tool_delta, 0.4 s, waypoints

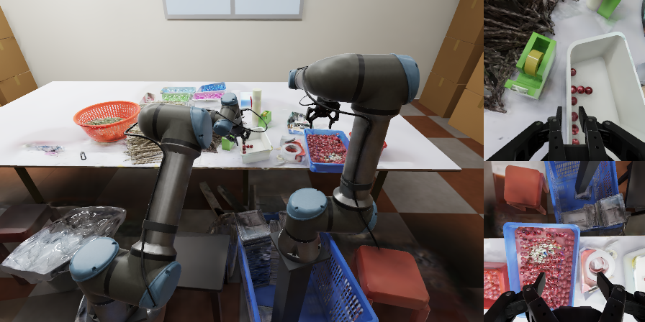R 375 580 1115, 0 100 0, -100 0 3, 88. L -10 712 1208, 17 92 36, 98 -19 2, 32. Camera 782, 0 57 82, 100 0 0

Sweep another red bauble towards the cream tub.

R500500500500500500499 L498494405500500500499
